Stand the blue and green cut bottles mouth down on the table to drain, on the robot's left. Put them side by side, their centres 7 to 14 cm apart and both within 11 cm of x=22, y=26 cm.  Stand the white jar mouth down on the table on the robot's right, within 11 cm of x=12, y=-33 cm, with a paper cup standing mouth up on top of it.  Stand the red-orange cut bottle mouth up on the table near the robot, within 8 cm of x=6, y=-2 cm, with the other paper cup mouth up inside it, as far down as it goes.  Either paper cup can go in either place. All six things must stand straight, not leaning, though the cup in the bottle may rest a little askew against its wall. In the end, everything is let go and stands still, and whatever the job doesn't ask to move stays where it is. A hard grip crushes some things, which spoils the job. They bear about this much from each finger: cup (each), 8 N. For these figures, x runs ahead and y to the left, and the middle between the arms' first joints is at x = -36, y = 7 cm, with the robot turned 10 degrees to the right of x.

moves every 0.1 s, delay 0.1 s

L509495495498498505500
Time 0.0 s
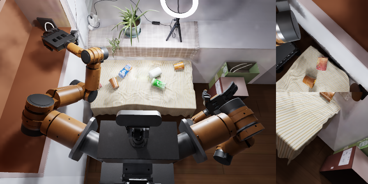C565 R645800392501563578400502500150e649792300 L388737438500600502400499502151e430759368

L518491490496496510500
L532479480496492520500e500493503
L544468471497489528500e501487505
L543462471503489531500
L541462471507490532500
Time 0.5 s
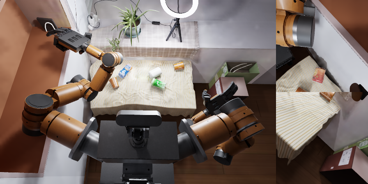C565 R645800392501563578400502500150e649792300 L404726427465593494408464487151e431755368

L541466473509492532500
L541468475510494532500e497494505
L544473481508497533500e496494506
L546475488506498533500
L548483499500499533495
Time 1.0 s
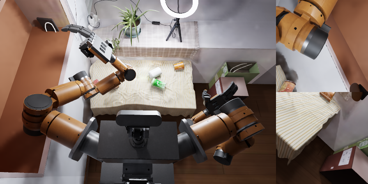C565 R645800392501563578400502500150e649792300 L428708414416554500449420468151e432753368

L550489509495500533495
L550496521489500532495
L550501531484500530495
L551506535483500529493
L552509537484500529494
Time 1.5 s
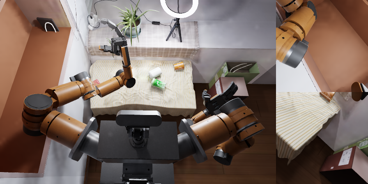C565 R645800392501563578400502500150e649792300 L459705426401487497513401490135e430755368

L555507531488500530493
L559505525492501531493
L563504514497501532493
L564503505502502533494
L564505498506502533495
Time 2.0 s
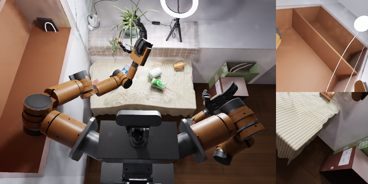C565 R645800392501563578400502500150e649792300 L494709438428431502569428500120e426754371

L564508492509501533495
L562513489510501532500
L559518487510501532500e492493510
L555524487511500532495e490494510
L550530489512500531495
